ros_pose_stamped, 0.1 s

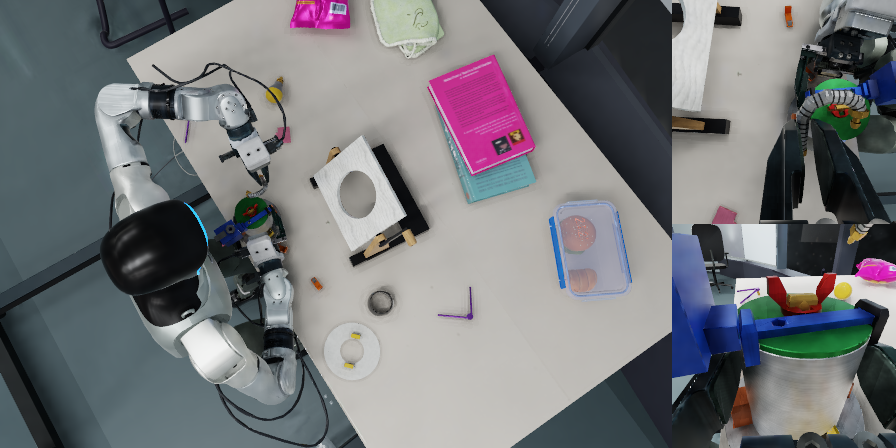R 168 91 56, 21 98 0, 98 -21 1, 71. L 220 119 146, -7 -66 -75, -100 7 3, 8. Camera 157 -260 1229, 12 20 -97, 85 -53 0
right_pose: {position: {x: 0.1681, y: 0.0908, z: 0.0559}, orientation: {x: -0.548, y: -0.447, z: -0.550, w: 0.444}}
right_gripper: {position: 0.0708}
left_pose: {position: {x: 0.2204, y: 0.1194, z: 0.1457}, orientation: {x: 0.643, y: -0.678, z: 0.232, w: 0.270}}
left_gripper: {position: 0.0082}

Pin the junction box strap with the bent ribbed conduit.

right_pose: {position: {x: 0.1680, y: 0.0909, z: 0.0559}, orientation: {x: -0.548, y: -0.447, z: -0.550, w: 0.444}}
right_gripper: {position: 0.0582}
left_pose: {position: {x: 0.2073, y: 0.1065, z: 0.1677}, orientation: {x: 0.610, y: -0.647, z: 0.312, w: 0.333}}
left_gripper: {position: 0.0000}
